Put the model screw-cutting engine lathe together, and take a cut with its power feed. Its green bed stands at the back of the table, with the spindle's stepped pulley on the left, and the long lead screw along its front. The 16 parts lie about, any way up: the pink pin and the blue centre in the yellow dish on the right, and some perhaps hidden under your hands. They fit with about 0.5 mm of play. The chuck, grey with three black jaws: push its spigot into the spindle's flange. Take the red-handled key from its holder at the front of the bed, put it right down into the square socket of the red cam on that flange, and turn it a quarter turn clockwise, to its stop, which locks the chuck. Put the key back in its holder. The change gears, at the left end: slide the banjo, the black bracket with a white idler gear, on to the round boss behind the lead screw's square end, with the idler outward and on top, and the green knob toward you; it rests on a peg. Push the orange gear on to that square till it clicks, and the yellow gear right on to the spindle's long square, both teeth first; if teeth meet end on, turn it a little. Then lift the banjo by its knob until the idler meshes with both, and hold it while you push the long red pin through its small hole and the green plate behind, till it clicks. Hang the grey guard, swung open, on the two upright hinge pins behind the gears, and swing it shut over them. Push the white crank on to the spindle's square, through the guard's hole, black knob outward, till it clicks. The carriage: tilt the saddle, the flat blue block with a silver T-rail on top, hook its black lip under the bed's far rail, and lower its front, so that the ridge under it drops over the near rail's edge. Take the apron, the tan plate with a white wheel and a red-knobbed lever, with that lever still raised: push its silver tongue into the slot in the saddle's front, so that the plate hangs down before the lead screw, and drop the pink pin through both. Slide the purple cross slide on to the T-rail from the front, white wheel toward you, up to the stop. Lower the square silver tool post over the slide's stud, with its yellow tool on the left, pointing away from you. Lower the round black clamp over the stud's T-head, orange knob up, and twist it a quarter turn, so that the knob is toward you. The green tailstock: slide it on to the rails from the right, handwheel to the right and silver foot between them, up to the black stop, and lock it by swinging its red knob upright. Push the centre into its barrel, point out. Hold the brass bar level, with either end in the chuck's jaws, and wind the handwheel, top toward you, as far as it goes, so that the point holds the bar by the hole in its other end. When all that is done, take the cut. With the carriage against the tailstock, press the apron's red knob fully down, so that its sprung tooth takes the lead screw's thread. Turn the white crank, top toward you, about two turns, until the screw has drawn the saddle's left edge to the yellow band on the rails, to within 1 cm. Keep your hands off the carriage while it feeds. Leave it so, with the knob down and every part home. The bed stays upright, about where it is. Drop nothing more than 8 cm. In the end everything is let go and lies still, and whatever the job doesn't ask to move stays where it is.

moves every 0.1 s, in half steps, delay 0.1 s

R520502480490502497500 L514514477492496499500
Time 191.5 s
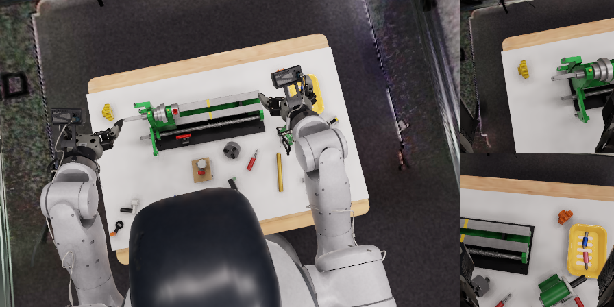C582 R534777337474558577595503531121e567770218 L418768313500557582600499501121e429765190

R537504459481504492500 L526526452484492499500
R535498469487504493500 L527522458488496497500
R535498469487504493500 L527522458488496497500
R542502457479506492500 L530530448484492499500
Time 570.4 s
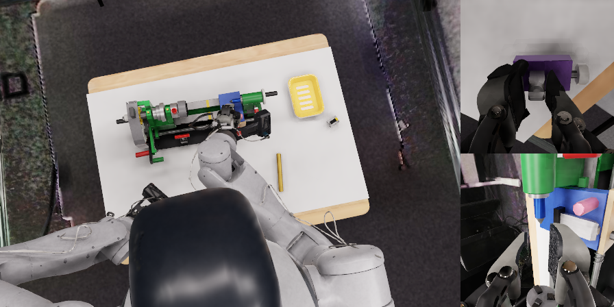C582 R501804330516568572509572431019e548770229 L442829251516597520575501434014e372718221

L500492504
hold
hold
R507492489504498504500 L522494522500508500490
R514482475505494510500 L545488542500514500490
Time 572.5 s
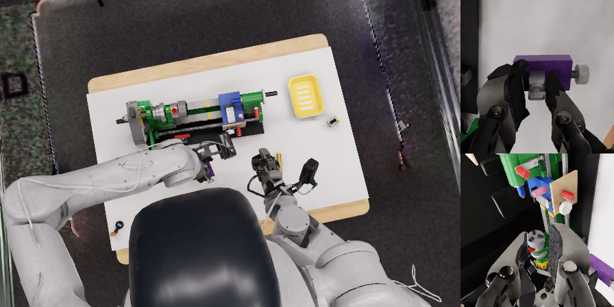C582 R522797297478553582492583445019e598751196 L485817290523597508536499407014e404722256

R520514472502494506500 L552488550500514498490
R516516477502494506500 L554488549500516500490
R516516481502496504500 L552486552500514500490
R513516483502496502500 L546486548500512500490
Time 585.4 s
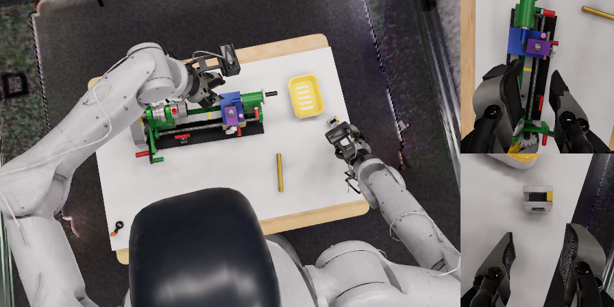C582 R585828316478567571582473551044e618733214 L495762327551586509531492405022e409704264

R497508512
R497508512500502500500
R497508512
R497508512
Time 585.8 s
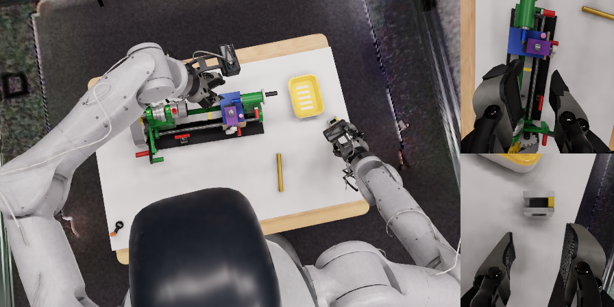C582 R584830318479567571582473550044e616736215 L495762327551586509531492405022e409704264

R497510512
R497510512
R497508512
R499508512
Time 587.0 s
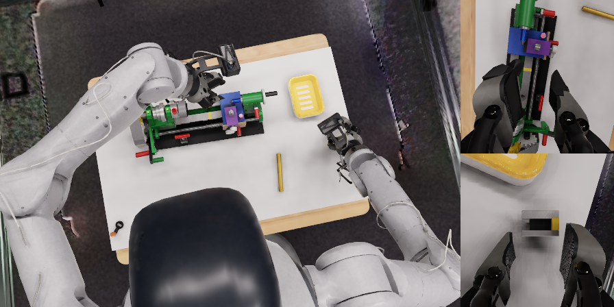C582 R582835323479568571583473550044e612743219 L495762327551586509531492405022e409704264

R501508508
R502504506
hold
hold
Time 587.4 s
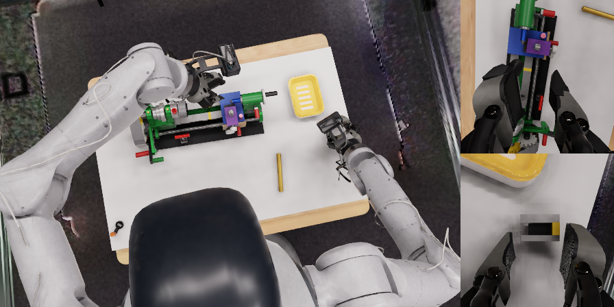C582 R582837324480568571583473550044e611744219 L495762327551586509531492405022e409704264

hold
R502500502500500500460
R502500502500500500460
R500500500500500500467
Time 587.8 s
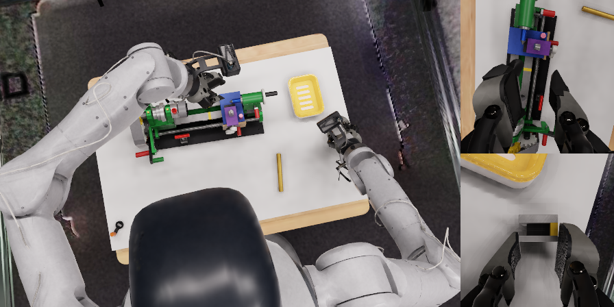C582 R582836324479568571583473550034e611744219 L495762327551586509531492405022e409704264

R500500500500500500467
R500500500500500500467
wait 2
R500484500
R500470500
R502460502
R504460502
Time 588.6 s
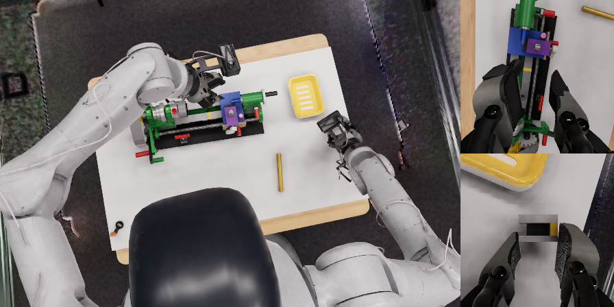C582 R582833324479568570583474550034e613742219 L495762327551586509531492405022e409704264

R504474500
R504490502
hold
hold
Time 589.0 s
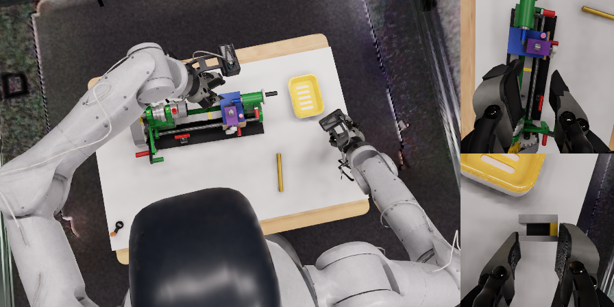C582 R582829324479568571583473550034e615739219 L495762327551586509531492405022e409704264

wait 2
R494478502503490488490
R484458501506478476490
R474450500506472472490
R472452500506472472490
R468456499506472472490
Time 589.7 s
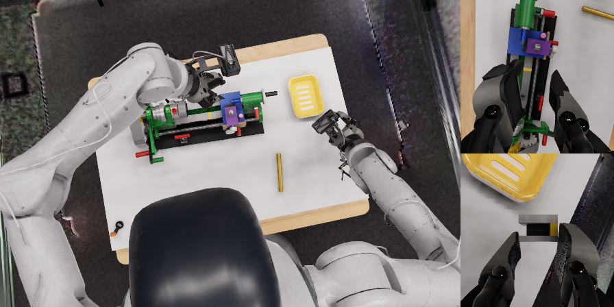C582 R579822325480569570569459559034e618733221 L495762327551586509531492405022e409704264

R464460499504474472490
R460462499504474474490
R458458503506472474490
R456462502506472472490
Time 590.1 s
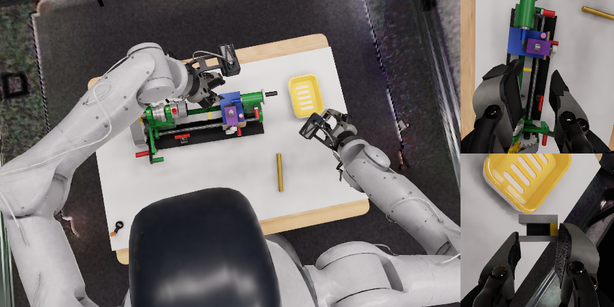C582 R573814325481570569548445569034e621727225 L495762327551586509531492405022e409704264

R452464502506472474490
R450464502506472474490
R450466504508472475490
R446468504508474477490
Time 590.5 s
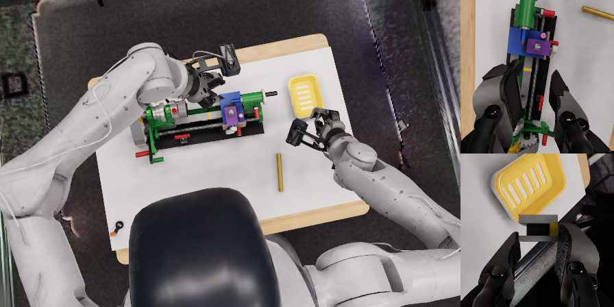C582 R564807325482571568520435573034e621726230 L495762327551586509531492405022e409704264

R446470504506474474490
R442470503506474476490
R439470505506474476490
R438474503506474476490
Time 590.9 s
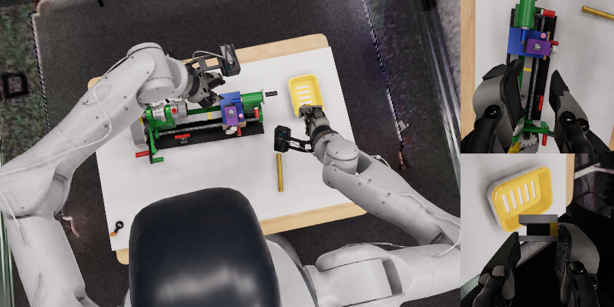C582 R555802326484573567492431572034e619730233 L495762327551586509531492405022e409704264

R435474505508474479490
R437476505508474477490
R438476503506474476490
R436478503506474478490
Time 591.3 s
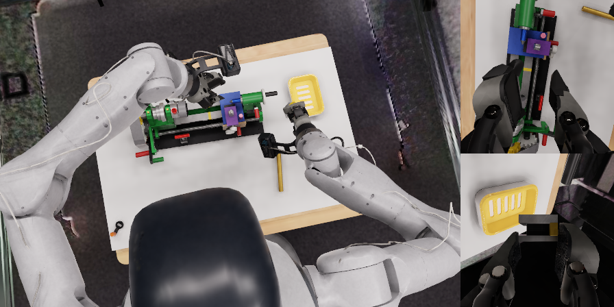C582 R544798326486573567465433566034e614737237 L495762327551586509531492405022e409704264

R435478505508474477490
R438480503506474476490
R436480503506472476490e474506552
R439482505508472477490e475498558
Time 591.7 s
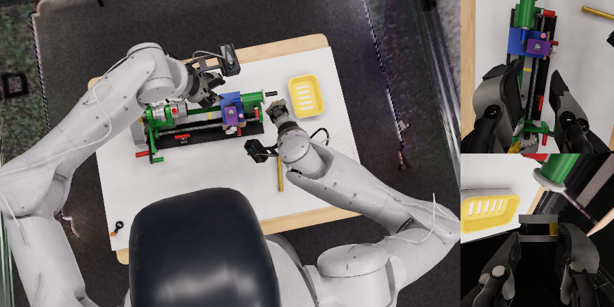C582 R533795327487573567442440555034e608742244 L495762327551586509531492405022e409704264

R445486506508472475490
R447488506506474474490
R444490501504474476490
R449488508508472473490
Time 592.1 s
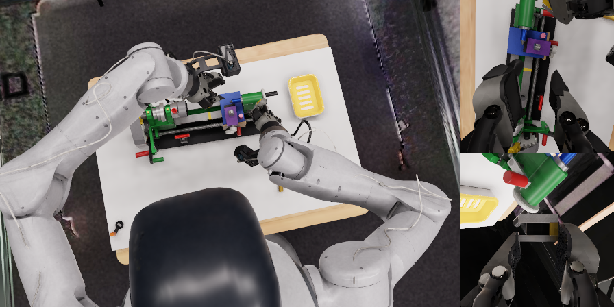C582 R523793327488573567422451540034e602740256 L495762327551586509531492405022e409704264

R455488510510472473490
R457490509508472473490
R457492509508472473490e449424586
R459492509508472473490
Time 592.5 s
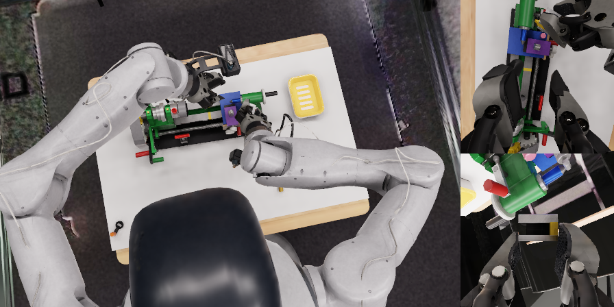C582 R514793327489573568408467522034e596728273 L495762327551586509531492405022e409704264

R461494509508472471490
R463500505508472473490e431430559
R465502505508472473490
R471506506508472471490
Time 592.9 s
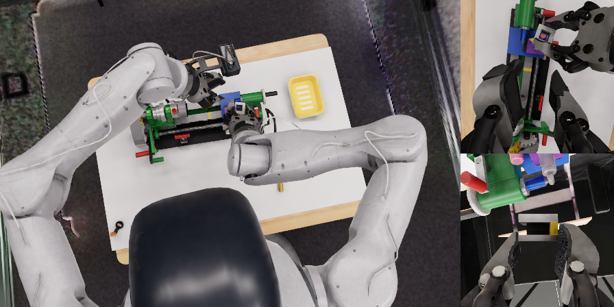C582 R507793328491572569401485502034e584715286 L495762327551586509531492405022e409704264

R474510504506472472490e425440534
R484504503505482484490
R492504503504494494490
R496514500e471480508
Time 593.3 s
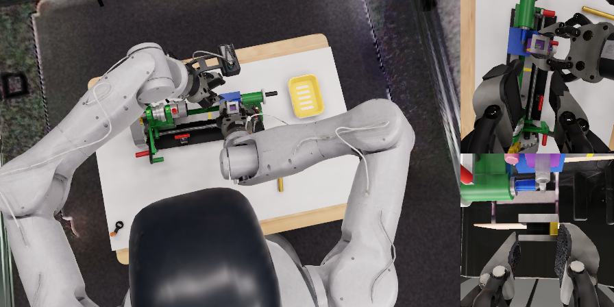C582 R503794329491570570401500488034e573705291 L495762327551586509531492405022e409704264

R498518496e465474509
R498510502
R498512502
R498516500e469482506
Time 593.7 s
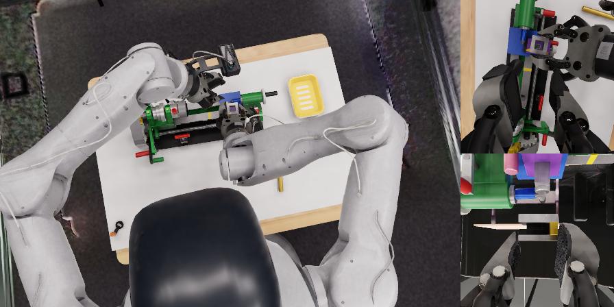C582 R503797329491570571401500488034e568703292 L495762327551586509531492405022e409704264

R498512498e463472507
hold
R498498502
hold
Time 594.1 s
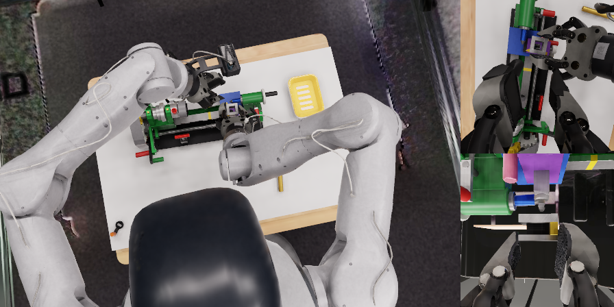C582 R503799329491570570401500488034e564700293 L495762327551586509531492405022e409704264

hold
R496500500502496498490
R494500502502492498490
R494502502502494498490e470476504
R496504502e462476503
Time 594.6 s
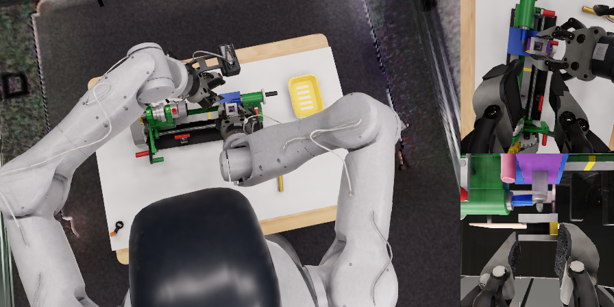C582 R502799329490570571401501485034e563699293 L495762327551586509531492405022e409704264

R496504502
R498506502
R500508500
R498510498e476490500
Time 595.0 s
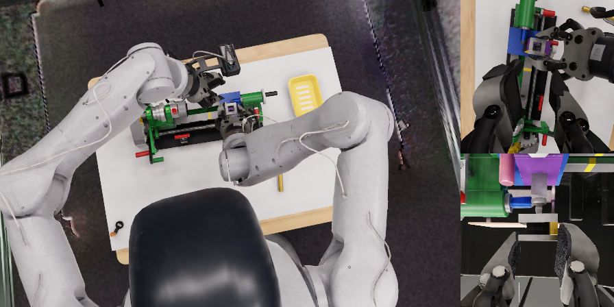C582 R502800329490569571401502485034e558697294 L495762327551586509531492405022e409704264

R500512498e472490500
R498510502
R500512500
R500516498
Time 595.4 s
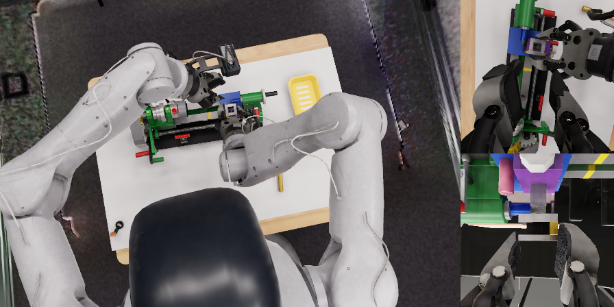C582 R502802329490569571401502484034e555696294 L495762327551586509531492405022e409704264

R500516500
R500516500e484506501
R500516500e482504499
R500514500
